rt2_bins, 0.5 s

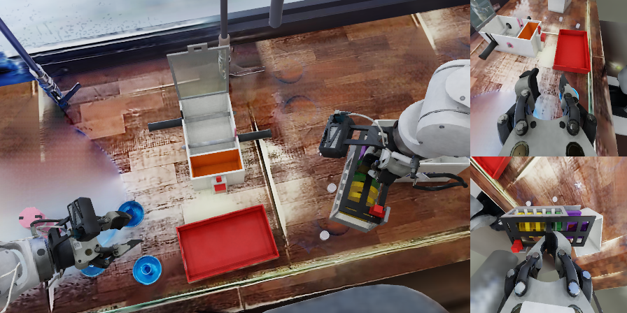R 386 -258 218, 6 9 -99, 84 -54 1, 9. L 397 199 107, 21 -90 -38, -97 -22 0, 37. Camera 188 38 898, 37 -8 -92, -21 -98 0

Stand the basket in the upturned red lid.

0 119 164 120 128 128 203 255 128 128 128 128 128 128 175
